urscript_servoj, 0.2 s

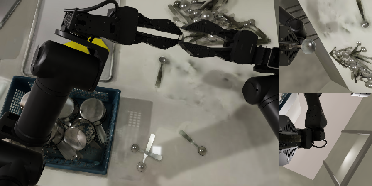R joints -35 -27 40 -59 -54 -51 80, 475 -45 283, -5 95 31, 85 -12 51, 28. L joints -31 20 -21 -113 166 -21 76, 495 -22 245, 16 -88 -45, 86 -10 50, 12. Camera 154 39 782, 33 3 -95, 8 -100 0
servoj([-0.6120, -0.4655, 0.7058, -1.0317, -0.9500, -0.8874, 1.4001]) # right
rq_move(189) # right
servoj([-0.5359, 0.3575, -0.3706, -1.9720, 2.9042, -0.3649, 1.3238]) # left
rq_move(226) # left

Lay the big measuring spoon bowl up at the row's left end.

servoj([-0.6072, -0.4733, 0.7080, -1.0376, -0.9457, -0.8849, 1.3974]) # right
rq_move(185) # right
servoj([-0.5359, 0.3577, -0.3707, -1.9720, 2.9042, -0.3649, 1.3226]) # left
rq_move(255) # left
